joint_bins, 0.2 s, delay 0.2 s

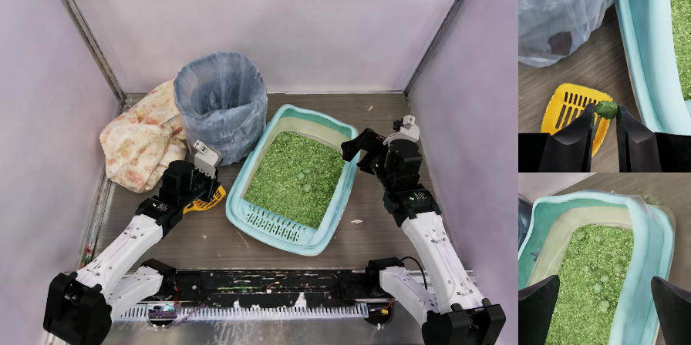R joints 7 52 45 -15 2 29, 320 -250 249, 93 9 -36, -9 -89 -44, 87. L joints -24 56 33 -9 7 6, 281 158 148, 73 -47 -51, -55 -84 -2, 19. Camera -154 28 978, 49 0 -87, -1 -100 0

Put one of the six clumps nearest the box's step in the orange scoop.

128 128 128 128 128 128 255 132 149 129 129 127 130 35
